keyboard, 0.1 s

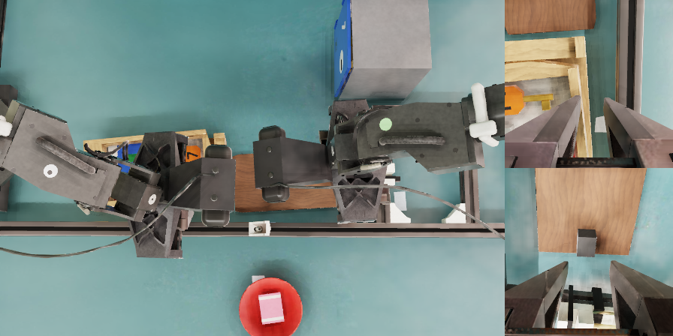R 119 747 129, 0 100 0, -5 0 100, 31. L -89 730 83, 35 94 0, -3 1 -100, 17. Camera 804, -1 98 18, 100 1 0

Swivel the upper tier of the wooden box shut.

R> x1 L> s2 e1 x1
